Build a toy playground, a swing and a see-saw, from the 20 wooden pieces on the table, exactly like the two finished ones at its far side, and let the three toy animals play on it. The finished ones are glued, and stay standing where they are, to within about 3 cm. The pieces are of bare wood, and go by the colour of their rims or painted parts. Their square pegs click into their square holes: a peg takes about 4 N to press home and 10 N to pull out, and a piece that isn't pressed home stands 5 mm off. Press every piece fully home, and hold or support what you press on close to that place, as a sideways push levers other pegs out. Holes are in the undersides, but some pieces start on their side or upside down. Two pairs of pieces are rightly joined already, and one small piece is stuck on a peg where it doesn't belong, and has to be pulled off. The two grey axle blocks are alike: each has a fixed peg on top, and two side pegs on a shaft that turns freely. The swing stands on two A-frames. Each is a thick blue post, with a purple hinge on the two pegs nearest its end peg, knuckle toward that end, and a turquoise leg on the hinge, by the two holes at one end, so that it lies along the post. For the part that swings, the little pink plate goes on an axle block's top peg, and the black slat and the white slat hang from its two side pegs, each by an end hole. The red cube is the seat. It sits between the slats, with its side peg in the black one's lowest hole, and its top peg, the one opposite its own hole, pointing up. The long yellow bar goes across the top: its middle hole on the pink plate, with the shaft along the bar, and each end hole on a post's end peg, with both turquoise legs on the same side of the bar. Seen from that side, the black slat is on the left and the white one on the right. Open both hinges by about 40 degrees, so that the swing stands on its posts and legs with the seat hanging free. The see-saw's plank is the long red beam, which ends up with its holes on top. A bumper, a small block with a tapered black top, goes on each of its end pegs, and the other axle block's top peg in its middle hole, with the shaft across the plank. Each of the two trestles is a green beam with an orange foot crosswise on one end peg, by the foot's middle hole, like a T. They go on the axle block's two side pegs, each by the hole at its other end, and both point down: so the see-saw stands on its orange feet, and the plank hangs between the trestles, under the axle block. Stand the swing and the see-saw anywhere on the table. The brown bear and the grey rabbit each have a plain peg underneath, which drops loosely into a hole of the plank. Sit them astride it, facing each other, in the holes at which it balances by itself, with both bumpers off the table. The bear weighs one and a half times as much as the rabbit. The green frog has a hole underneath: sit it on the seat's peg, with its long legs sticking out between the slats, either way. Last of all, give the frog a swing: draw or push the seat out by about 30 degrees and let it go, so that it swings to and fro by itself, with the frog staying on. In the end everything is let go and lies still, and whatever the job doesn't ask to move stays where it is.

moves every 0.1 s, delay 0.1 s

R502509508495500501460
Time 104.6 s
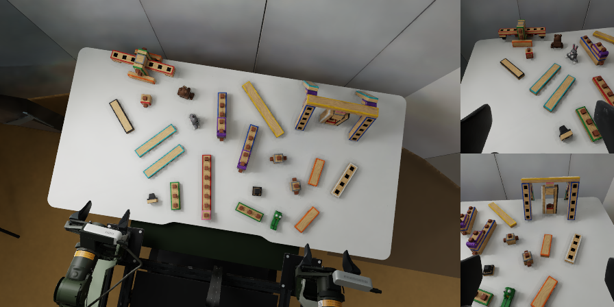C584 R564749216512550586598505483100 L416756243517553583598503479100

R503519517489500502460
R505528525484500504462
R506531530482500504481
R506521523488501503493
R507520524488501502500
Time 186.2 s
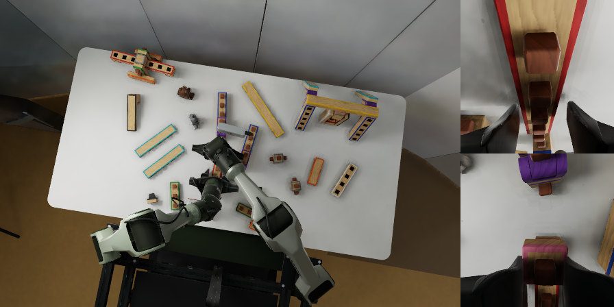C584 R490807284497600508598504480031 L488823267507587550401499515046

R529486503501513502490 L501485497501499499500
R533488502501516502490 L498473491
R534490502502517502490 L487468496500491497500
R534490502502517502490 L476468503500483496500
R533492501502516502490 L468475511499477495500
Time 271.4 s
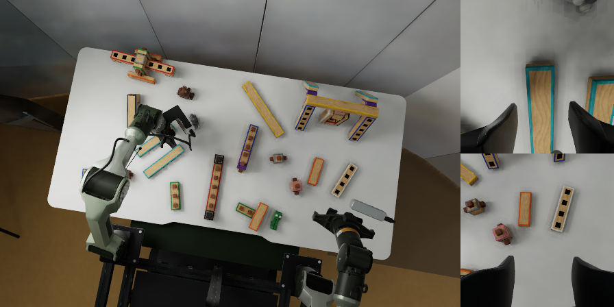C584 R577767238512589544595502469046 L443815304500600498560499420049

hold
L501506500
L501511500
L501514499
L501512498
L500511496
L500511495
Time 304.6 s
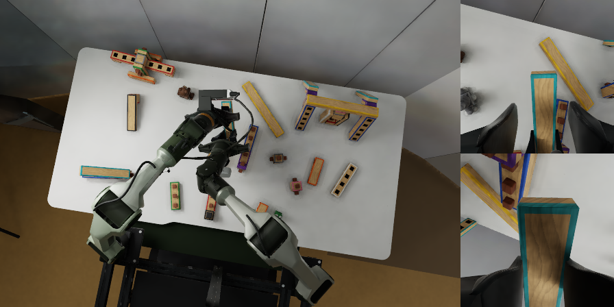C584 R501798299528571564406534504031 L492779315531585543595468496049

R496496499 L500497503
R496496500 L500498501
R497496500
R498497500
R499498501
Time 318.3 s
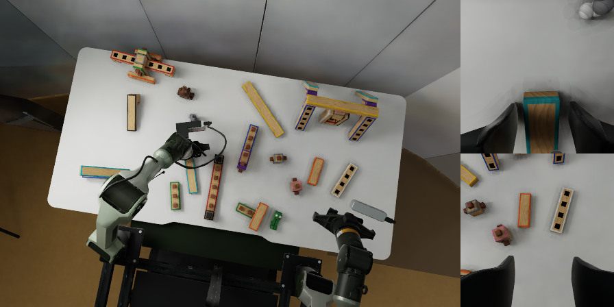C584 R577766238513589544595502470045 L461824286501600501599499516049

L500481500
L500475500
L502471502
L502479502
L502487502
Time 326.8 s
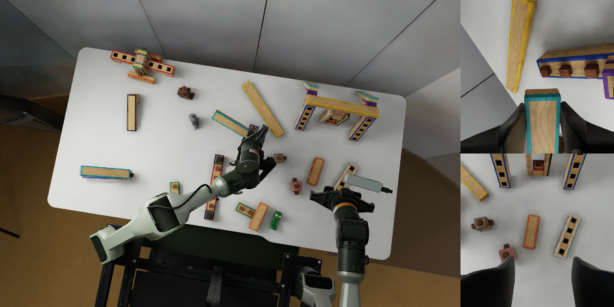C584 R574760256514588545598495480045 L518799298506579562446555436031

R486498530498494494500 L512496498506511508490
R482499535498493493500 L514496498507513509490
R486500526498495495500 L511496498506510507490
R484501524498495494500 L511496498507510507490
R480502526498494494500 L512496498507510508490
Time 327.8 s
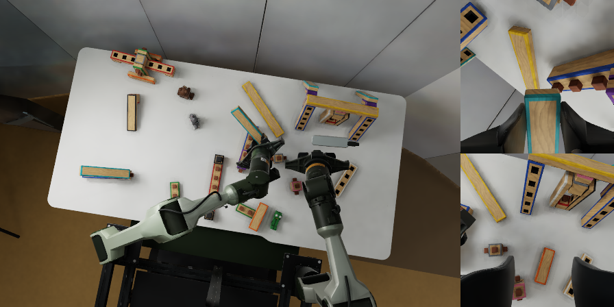C584 R559761279518587546598481497045 L527801295509573568422548460031

R478505518500495495500 L511498497506509508490
R477506516500495494500 L510497497506508507490
R473507517500495494500 L509497497506508507490
R467508520501494494500 L509499497506509507490
R475506515501496495500 L507498498505507506490
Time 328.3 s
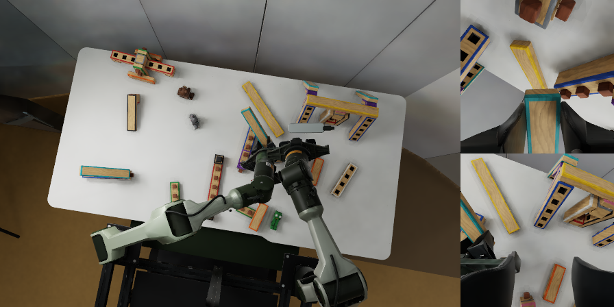C584 R547764288519586548597475506045 L530803293511570571413542472031

R475507513501496495500 L505496499504504504490
R471508513501496494500 L504494500503502502490
R465510515502494494500 L503493501503501501490
R474508510501496495500 L502493501
R474509509501496495500 L501494501
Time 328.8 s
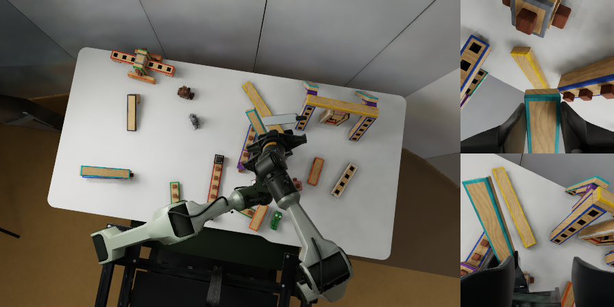C584 R534768295520584551594470513045 L531804292511569571411539476031

R472510509502496495500 L501495501
R470511509502495494500 L501496501
R473510507502496495500 L501497500
R483511507501497496500 L501498500
R491512507501499496500
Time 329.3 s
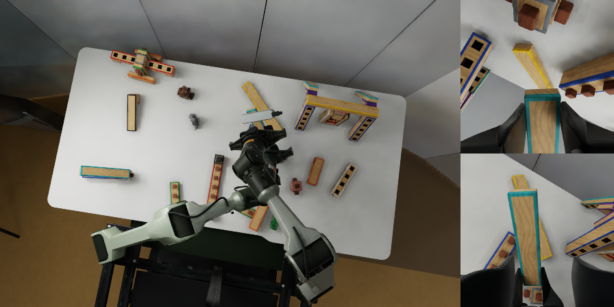C584 R522773299520582554592465519045 L532803293511568573410538478031

R496511507501499497500
R497509507
R496507506
R496505506501499498500
R497505506
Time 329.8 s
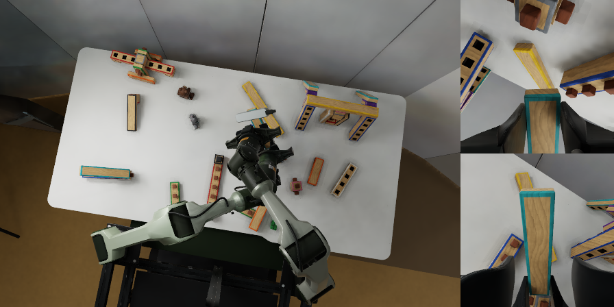C584 R520779301522582553591463520045 L532803293511568573410539478031

R497504506
R497504505501498499500
R498502503
R498499503
R500498502
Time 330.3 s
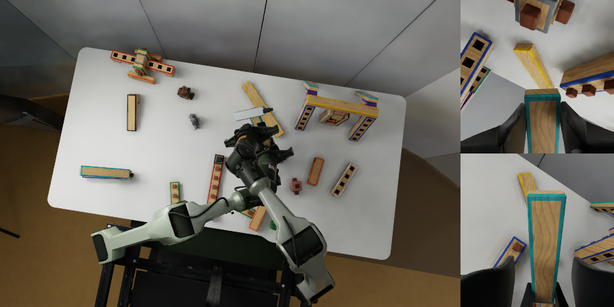C584 R519781302521582554591463521045 L532803293511568573410539478031

hold
hold
hold
R503504504
R504509508
R504509506
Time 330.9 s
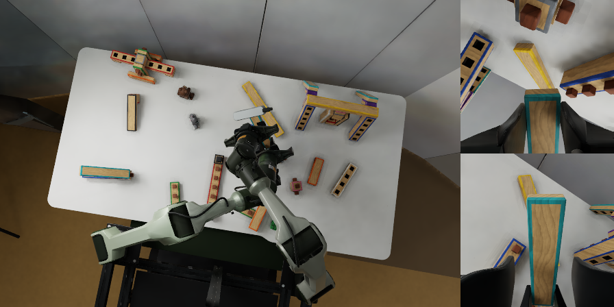C584 R519781303521581555590462521045 L532803293511568573410539478031

R505511507
R505509507
R504509507
R503506505
R502504506
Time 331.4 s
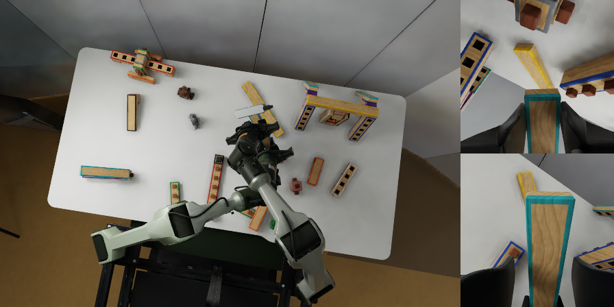C584 R520786305521581554590462522045 L532803293511568573410539478031

R502504506
R503504507
R504505507501501499500
R503504506
R502501504
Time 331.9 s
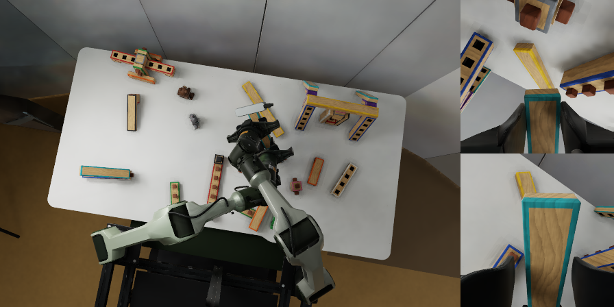C584 R521788307522581554589461522045 L532803293511568573410539478031

R501500502
R501498502
R501499502
R501499501
hold
hold
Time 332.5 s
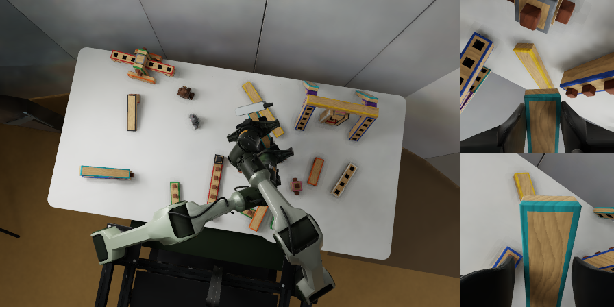C584 R521788308522581555589461522045 L532803293511568573410539478031

R501500500500500500460
R500500500500500500460
R500500500500500500468
R500500500500500500469
R500500500500500500469
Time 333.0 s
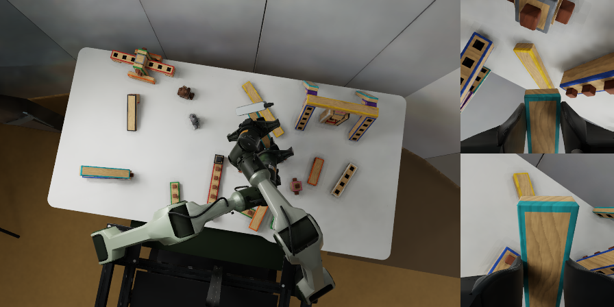C584 R521788308522581555590461521031 L532803293511568573410539478031

R500500500500500500469
hold
hold
hold
hold
L500500500500500500516
L500500500500500500516
L500500500500500500514
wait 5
L501497487
L502493474
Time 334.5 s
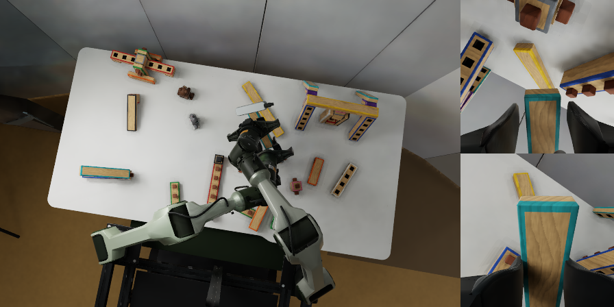C584 R521788308522581555590461521031 L532803293511568573410539478046

L494492463499502503500
L485492459498503505500
L478494461498503507500
R500500499499497499490 L468495472498501507500
R499501498498495497490 L460496481498499508500
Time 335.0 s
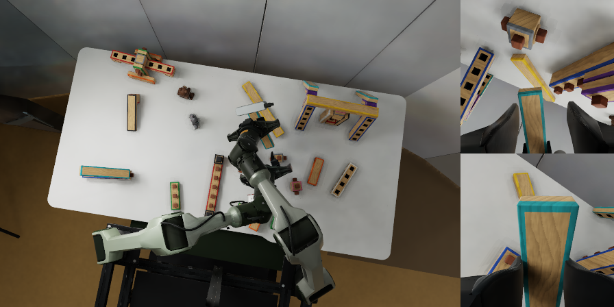C584 R521788308522581555590461521031 L528799279511569572407533482046

R499501497497494496490 L454497488498499508500
R499501497497495497490 L465498493499498506500
R499502496497494496490 L464498496499498506500
R499502495496492496490 L461497498499497506500
R498503494495491495490 L454496499498497506500
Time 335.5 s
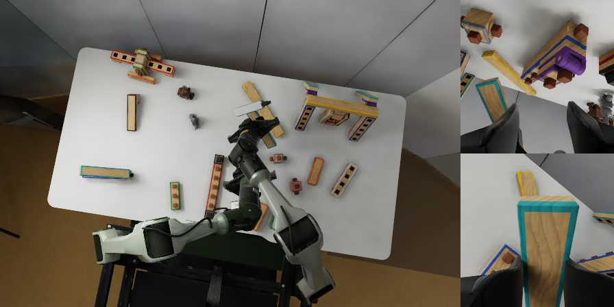C584 R521788308522581555585457530031 L513797274503571570405523481046

R498503494496493496490 L463497500499497505500
R498502494496493496490 L462497501498495503500
R499502493496492495490 L459498501497493502500
R499503492495490495490 L453497500497491502500
R499502493496492496490 L463499500497492501500
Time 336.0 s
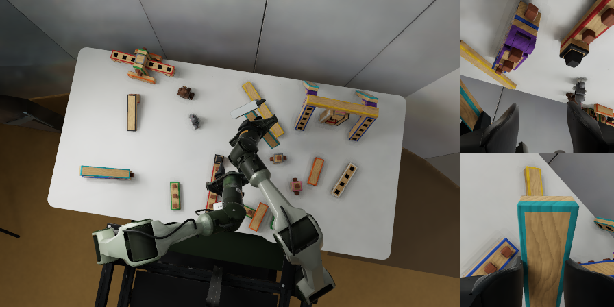C584 R521789307521582553579453540031 L499794274497572569404518477046

R498501493495490495490 L463499496495488497500
R496500492495488494490 L459499493493483493500
R497499493496490495490 L467500494494485493500
R497500492495489495490 L467501493494483492500
R497500492494487494490 L466501491493482491500
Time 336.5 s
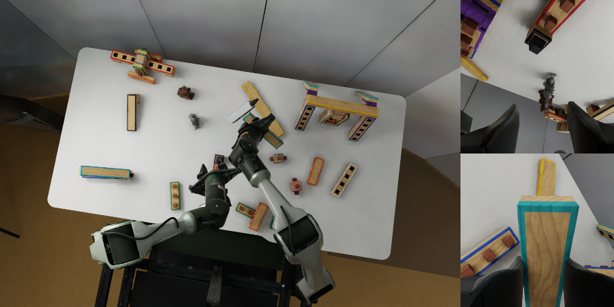C584 R521791305520584551568450554031 L486791274491576564410522461046

R497500491494484493490 L462500489492478488500
R497499490493483492490 L462499489492477487500
R497499490494483492490 L465499489492477486500
R496499490494483492490 L468500489493477486500
R497499490494483492490 L471500489493477486500
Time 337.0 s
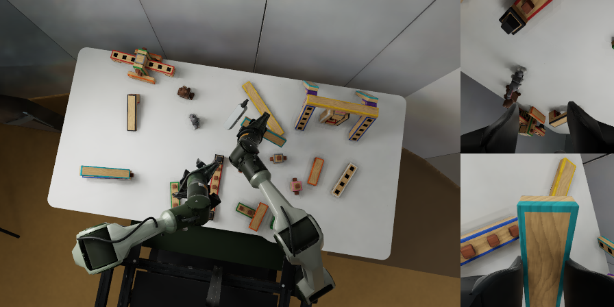C584 R520792303519586548547450572031 L470788271486583554431531434046

R496500489493483493490 L473500489493477486500
R495500489493482493490 L475499489494477485500
R495500489493482493490 L477499489494477485500
R496500489494482493490 L479499490494477485500
R496500488494482493490 L481500490494477485500
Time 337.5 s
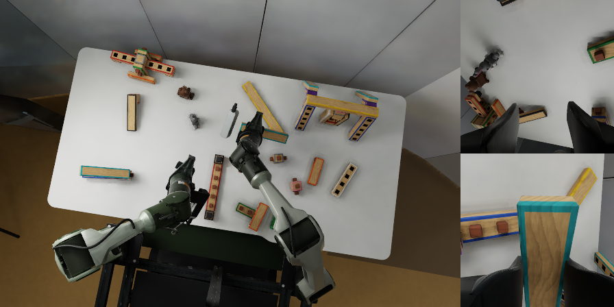C584 R519794300516588544523453585031 L460785268487589544461536415046

R496500488494482493490 L482500491495476485500
R495499489494482493490 L483499491495476485500
R494499489494482493490 L484499491496476485500
R494499489494482494490 L486499491496477485500
R495500488494482494490 L487499492496477485500
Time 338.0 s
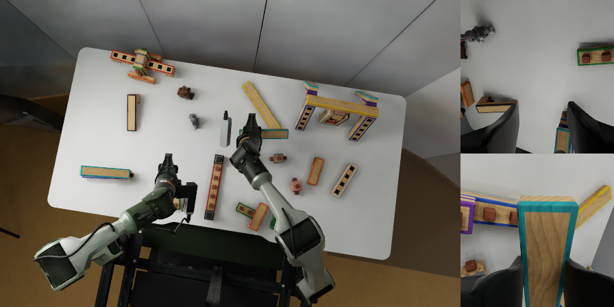C584 R518795298515590541496459591031 L452783266491593536495536407046

R495500487494482493490 L488498493496477485500
R495500487494482493490 L489498494496476485500
R495500488494481494490 L490498494496476484500
R495500487494481494490 L491498494496476484500
R495500487494481494490 L492498495496476485500
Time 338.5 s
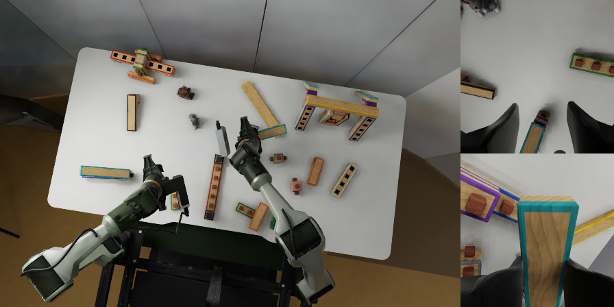C584 R517796295513592538472467590031 L446781264497595531527531409046

R495500487494481494490 L492498496497476485500
R495500488494481494490 L492498496497476485500
R495500487494481494490 L492498497497476485500
R495500487494481494490 L493497498497476485500
R495501486494481495490 L494497498497476485500
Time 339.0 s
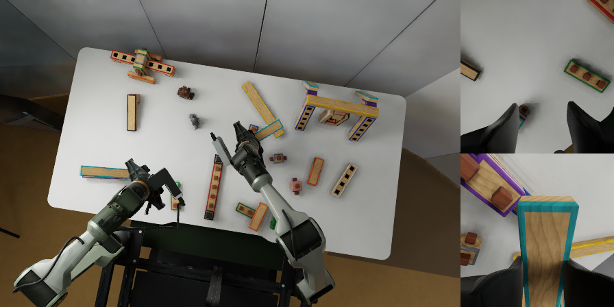C584 R516797292511593534445477580031 L441778263506596528561519423046

R495501486494481495490 L494497499498476485500
R496501486494481495490 L492497500499476485500
R495500486494481495490 L490496502499475485500
R495500486495481495490 L482494505501475487500
R495500486495481495490 L475493508503474489500
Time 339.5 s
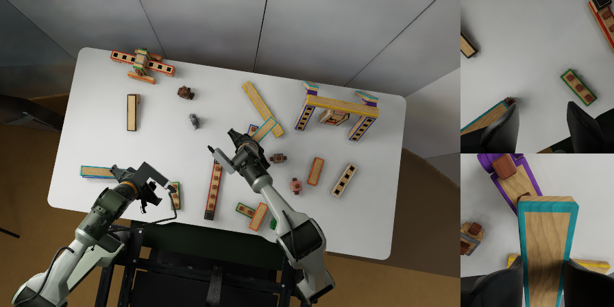C584 R516798290510595531426486566031 L436776263512595530582507444046

R495501486495481495490 L467492510505475492500
R495501487495481496490 L463492510506475495500
R495500489496486497490 L473495508505482496500
R495500489496488498490 L475496506504484497500
R495500490496489498490 L476497506504485498500
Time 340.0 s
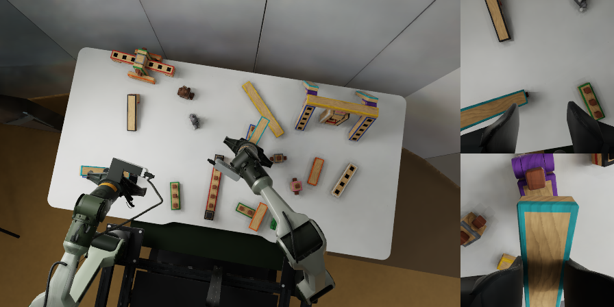C584 R515799287509596528412495547031 L423772266508592539596503472046

R495501489496489498490 L477497506504486498500
R496500490497491498490 L481499504503488498500
R497502490497493499490 L484500504502490498500
R497503491497495500490 L488500504502491498500
R496504492498495500490 L490500504502493498500
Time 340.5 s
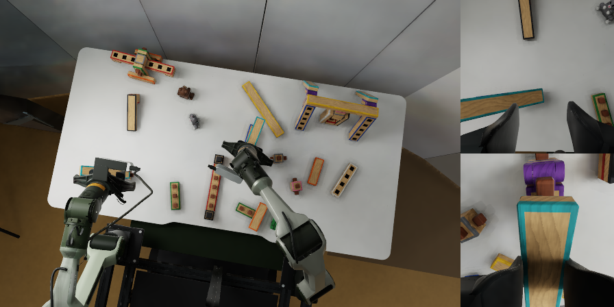C584 R515800285508596525407499536031 L413770267501590543599504489046

R496503493498496500490 L492500504502494499500
R496504494498496500490 L492500504502494499500
R497504494498496500490 L493500505502494499500
R496505493498496500490 L491499505502494498500
R497505493498497500490 L494499505502495498500
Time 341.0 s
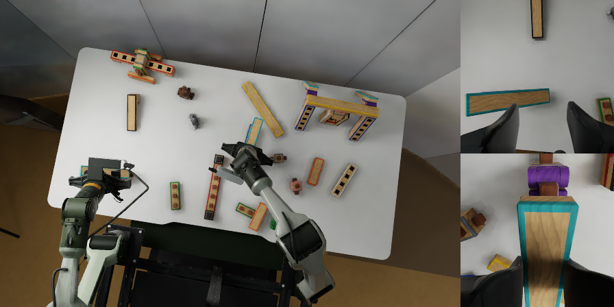C584 R514801285508596525405499532031 L410770267499590543600503495046

R497504493 L497499505502497499500
R497504494 L501499505
R497503494 L501500505
R497503494 L501499505
R497503495 L501499505
R498502496 L501500504
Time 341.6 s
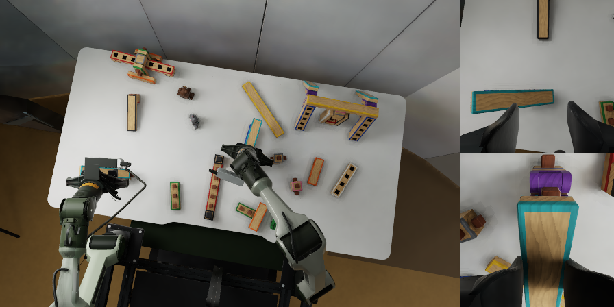C584 R514802284507597525405499530031 L409770268498590544600503498046

R499501498 L501500502
hold
hold
hold
hold
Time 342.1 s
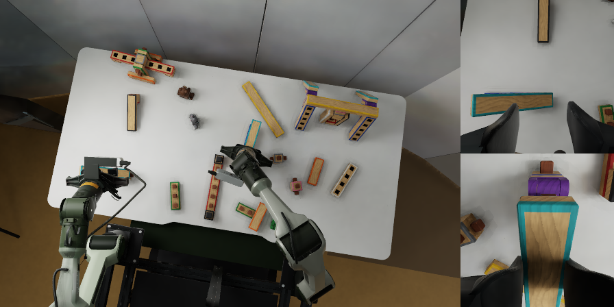C584 R513802283507597524405499530031 L409769269498589545600503499046

R499502499
R498505498
R498506498
R499507499
R500504500
R500502501
hold
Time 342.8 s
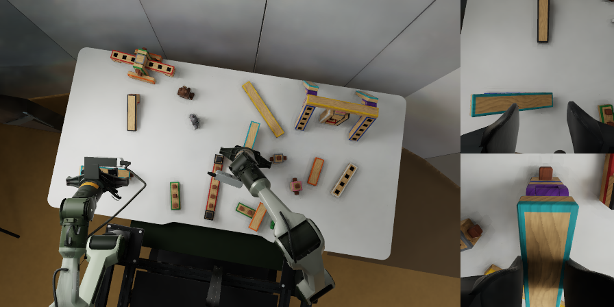C584 R513804282507597523404500529031 L409769269498589545600503499046

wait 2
R500501501
R500502501
R500502501
R500502500
R500502500
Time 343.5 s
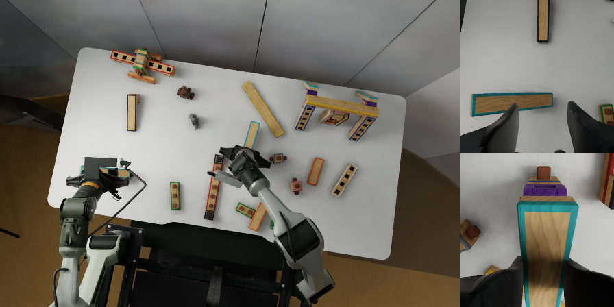C584 R512805283507597524405499530031 L409770269498589545600503499046

R501503500
R501503500
R501502500
R502503501
R503504501
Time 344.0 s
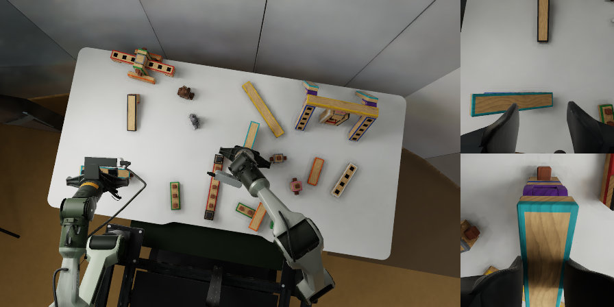C584 R512805283507597524404499529031 L409770269498589545600503499046

R503504501
R503503501
R503501501
R503501501
R503501501
R502500501
hold
R502504499499501500490
R503507498
R503510497498501499490
R503512496497501499490
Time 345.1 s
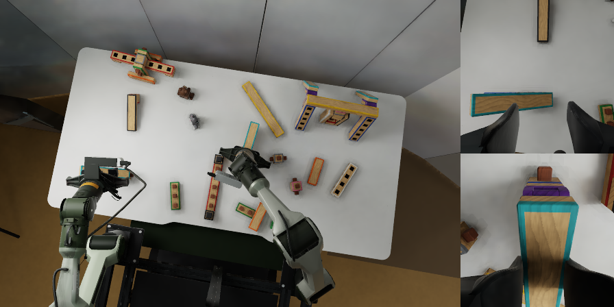C584 R512806282506597524404499529031 L409770269498589545600503499046

R504514495497501499490
R505517494496500498490
R504517495496500498490
R504516495496501498490
R504515495497501498490
R504514495497501499490
